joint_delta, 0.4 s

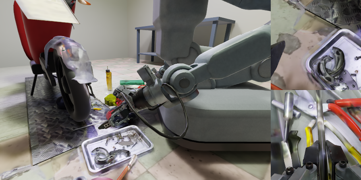R joints -115 49 31 68 61 20 -7, 99 -605 31, 65 -26 -72, -37 -93 0, 11. L joints 119 -60 -48 -114 -25 6 15, 301 330 227, 79 -21 -57, -26 -97 0, 101. Camera 196 767 497, -1 -94 -33, -100 1 0

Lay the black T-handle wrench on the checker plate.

R426477531655496467594489
